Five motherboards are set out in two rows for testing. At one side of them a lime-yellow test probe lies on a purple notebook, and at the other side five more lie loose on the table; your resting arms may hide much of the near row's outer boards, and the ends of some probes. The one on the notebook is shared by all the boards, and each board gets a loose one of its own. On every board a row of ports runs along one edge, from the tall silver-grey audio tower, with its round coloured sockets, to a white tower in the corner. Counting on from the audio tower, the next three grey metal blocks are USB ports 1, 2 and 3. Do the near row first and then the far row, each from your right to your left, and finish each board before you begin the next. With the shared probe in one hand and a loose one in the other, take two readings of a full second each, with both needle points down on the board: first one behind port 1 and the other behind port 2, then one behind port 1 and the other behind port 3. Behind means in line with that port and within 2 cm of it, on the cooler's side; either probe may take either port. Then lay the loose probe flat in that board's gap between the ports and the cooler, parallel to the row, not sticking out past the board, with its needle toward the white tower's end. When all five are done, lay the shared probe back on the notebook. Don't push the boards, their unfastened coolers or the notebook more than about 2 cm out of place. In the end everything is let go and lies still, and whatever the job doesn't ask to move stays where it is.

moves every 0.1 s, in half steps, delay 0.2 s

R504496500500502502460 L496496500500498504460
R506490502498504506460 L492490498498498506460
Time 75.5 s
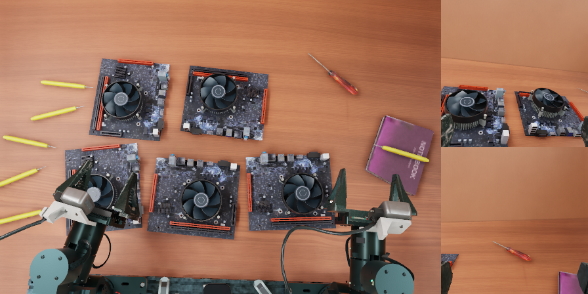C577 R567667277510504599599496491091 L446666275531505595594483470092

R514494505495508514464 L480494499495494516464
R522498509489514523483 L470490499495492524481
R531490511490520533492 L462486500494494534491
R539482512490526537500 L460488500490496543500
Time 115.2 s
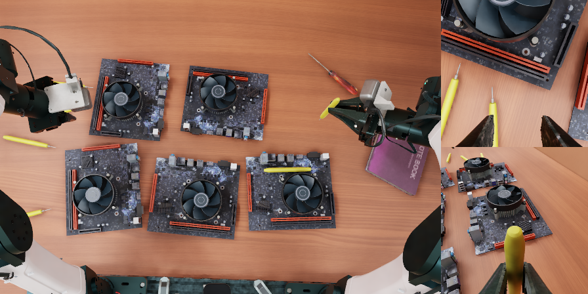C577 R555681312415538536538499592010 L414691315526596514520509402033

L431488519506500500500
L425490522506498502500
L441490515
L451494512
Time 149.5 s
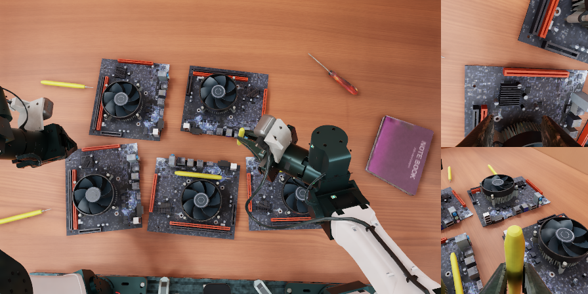C577 R508681297421539547551498586010 L413692291527595514593471520033

L447498451486446497500
L451496446486446497500
L453498444484446497500
L457498444486446497500
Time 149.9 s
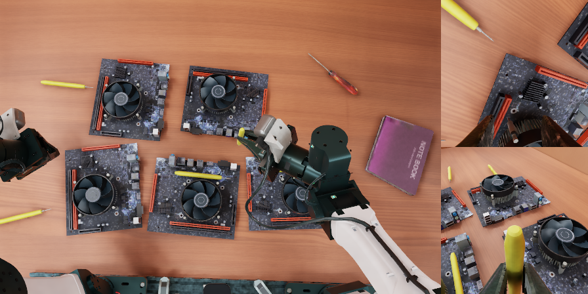C577 R508681297421539547551498586010 L404692286525595516584470546033

L457498442486444497500
L461498440486444497500
L463498440484446497500
L465498438484446495500
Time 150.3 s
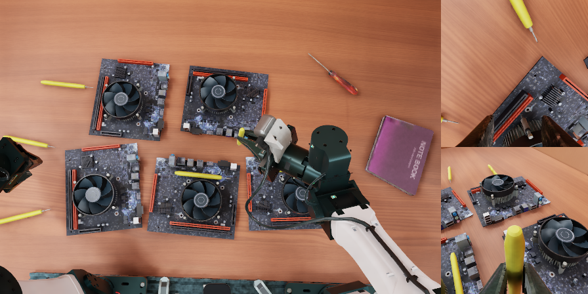C577 R508681297421539547551498586010 L396692280524596518567471568033

L465498438484446495500
L465498438486444497500
L467496440486446497500
L471496437486446495500
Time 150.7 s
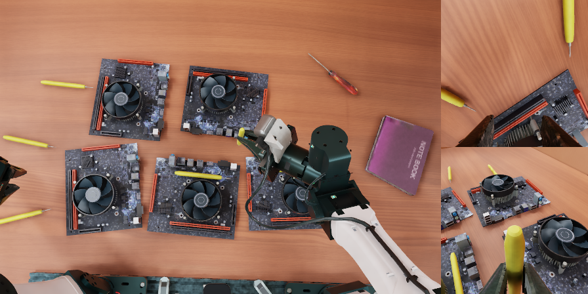C577 R508681297421539547551498586010 L390692273522596518545473585033

L473496435486446495500
L475500435486446495500
L479502435484446493500
L485506437484448491500
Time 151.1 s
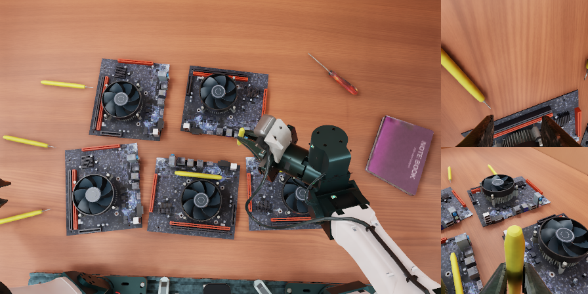C577 R508681297421539547551498586010 L384692266520596520520476595033

L489510442484454491500
L494512450486464491500
L500518458486472491500
L504522462486478491500
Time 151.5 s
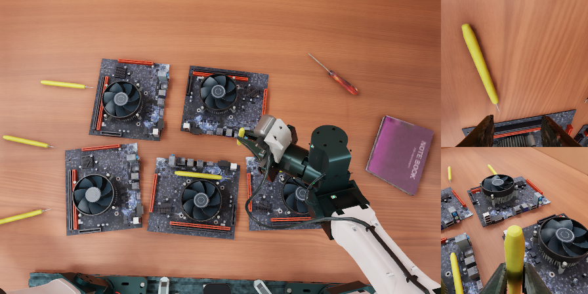C577 R508681297421539547551498586010 L379692260519596521495480598033

L506526466485482489500
L508526466487484489500
L509528470488488491500
L511528473488492491500
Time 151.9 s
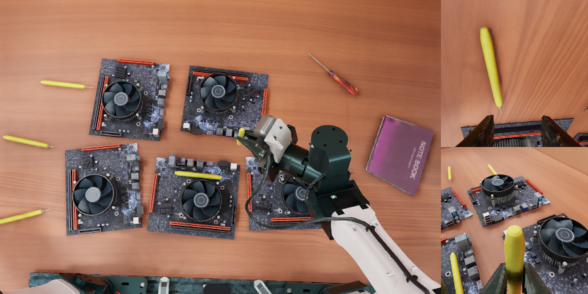C577 R508681297421539547551498586010 L378693257520596520485483597033

L513526475488494491500
L513522475490494493500
L511514477492494494500
L511512477492496496500
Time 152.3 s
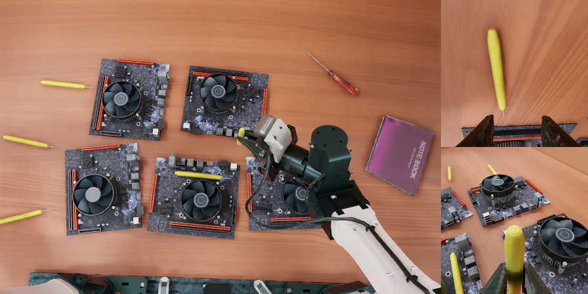C577 R508681297421539547551498586010 L378696256523596519482485597033

L511512477492496496500
L511512477492496496500
L507508482492496496500
L503504488
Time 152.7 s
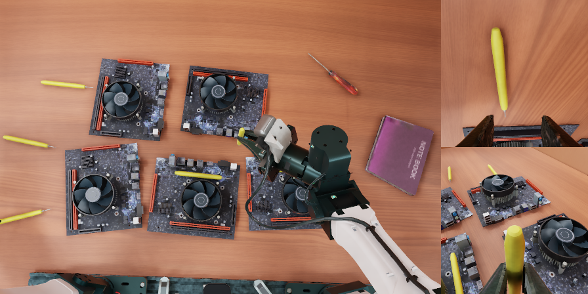C577 R508681297421539547551498586010 L379696255524596518481487597033

L502502494
L504502496
L504502498
hold
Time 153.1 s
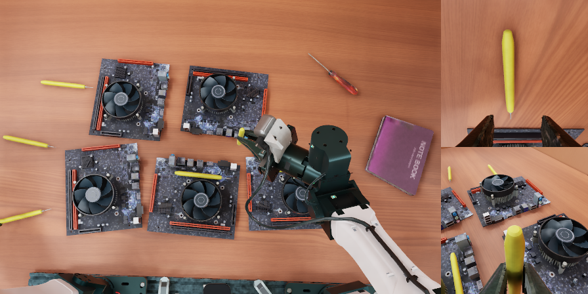C577 R508681297421539547551498586010 L379697254524596516480489597033

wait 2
L504506498
L504512498498500496500
L506528496496500490500
L504542496493500486500
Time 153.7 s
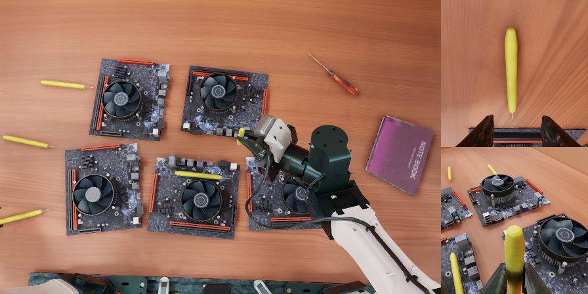C577 R508681297421539547551498586010 L380698254524596515480490597033

L502532498496500490500
L498528500498500494500
L492526502500500498500
L494530502500500496500
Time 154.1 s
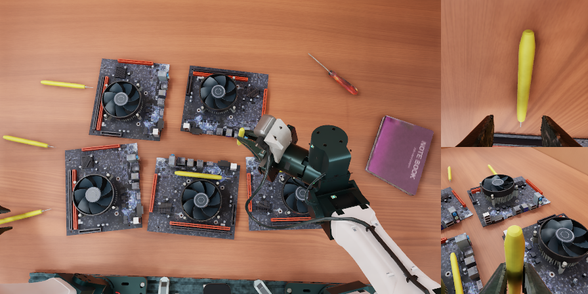C577 R508681297421539547551498586010 L381703252532594511479496598033

L494526502
L494520504
L494518504500500500500
L494514504
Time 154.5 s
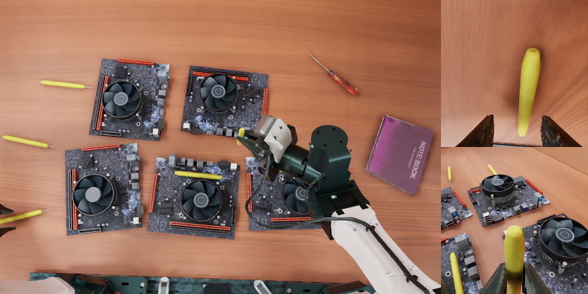C577 R508681297421539547551498586010 L381708252535593510478498598033

L494514504
L490514506
L490512508
L490510506
